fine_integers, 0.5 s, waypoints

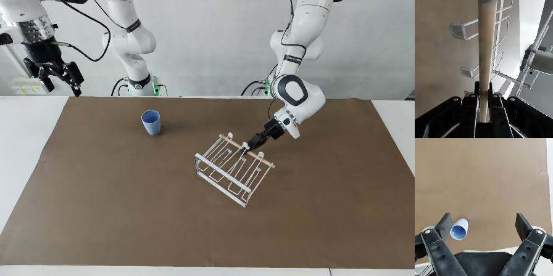R 533 -453 393, 12 0 -99, -25 -97 -3, 87. L 552 115 113, 37 -76 -54, 45 -36 82, 14. Camera 1051 -44 883, -59 1 -81, 0 100 2
53338,-45290,39336,-30951,3971,-1833,8728,55212,11454,11290,20111,7357,1260,1413

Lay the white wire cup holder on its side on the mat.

50640,-30490,34024,-32697,-917,-5177,7531,55769,10377,6501,19648,7662,1348,0
